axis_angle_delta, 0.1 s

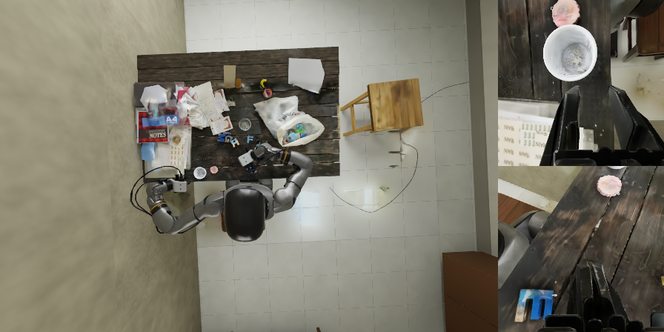R 161 37 78, -34 63 -70, 88 47 -1, 0. L 70 327 92, 16 -48 -86, -98 0 -18, 25. Camera 147 -4 849, 0 0 -100, -1 -100 0

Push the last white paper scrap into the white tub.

left position: 0.1 0.2 0.1; rotation: 0.33 -0.65 0.68 0.7; gripper: 2.6
